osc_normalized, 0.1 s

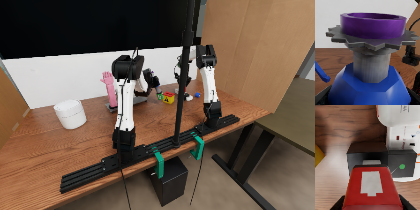R 402 -331 113, 1 0 -100, 1 -100 0, 40. L 426 -81 210, 73 -68 -6, -60 -69 40, 54. Camera -386 284 528, 77 -37 -51, -43 -90 0

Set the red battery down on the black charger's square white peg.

[0.000, 0.000, 0.000, -0.001, -0.004, 0.000, 0.44, 0.028, -0.025, -0.002, 0.073, -0.089, 0.017, 0.13]
